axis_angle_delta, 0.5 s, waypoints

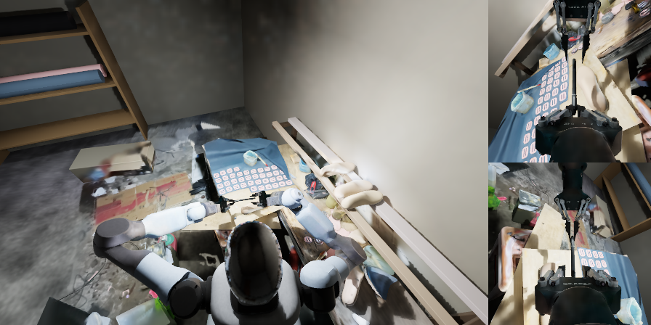R 501 -31 195, 43 63 -64, 79 9 61, 34. L 516 72 159, 52 -62 -58, -79 -10 -61, 10. Camera -120 16 1200, 68 -2 -74, -5 -100 -3

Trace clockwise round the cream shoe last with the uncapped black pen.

right position: 2.0 2.8 -2.8; rotation: 0.55 0.02 0.83 0.9; gripper: 3.3
left position: 0.2 -0.1 0.1; rotation: -0.21 -0.98 0.02 0.2; gripper: 0.0
